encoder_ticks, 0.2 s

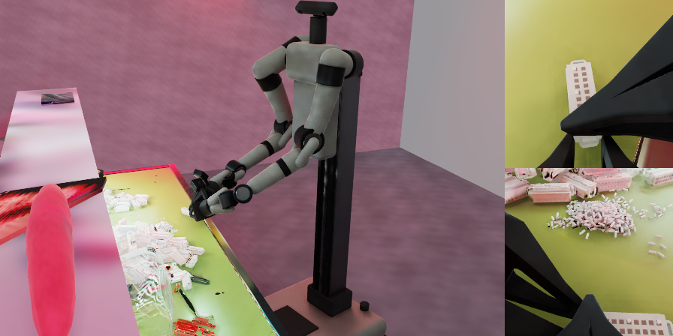R joints 33 9 -1 -103 -8 -1 -15, 488 -142 32, 90 25 -35, 27 -96 1, 0. L joints -6 -5 -21 -52 -29 -13 -51, 486 -130 15, 9 -85 -52, -100 -9 -2, 16. Torso joints 710. Base. Camera 1366 1385 825, -57 -75 -34, -80 60 0
2420,2148,2036,877,1962,2031,1875,0,1981,1990,1808,1455,1718,1896,1466,16,710,0,0,2048

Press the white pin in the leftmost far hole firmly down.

2424,2151,2038,898,1958,2051,1874,0,1981,1992,1806,1455,1719,1901,1461,9,710,0,0,2049
